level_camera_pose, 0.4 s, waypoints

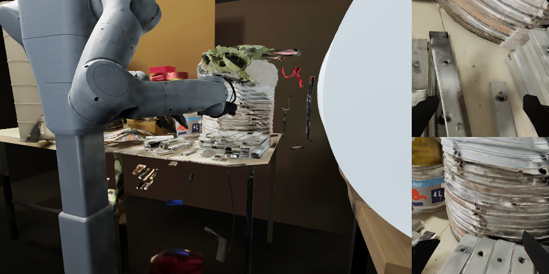R 46 74 950, 11 27 96, 99 -1 -12, 82. L -114 153 1038, 62 72 30, 71 -35 -61, 82. Camera 248, 0 18 98, 100 0 0
R512519488511527596599499488082 L471538510562572530571465439082

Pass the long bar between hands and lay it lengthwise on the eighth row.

L471544504539585536578491438082
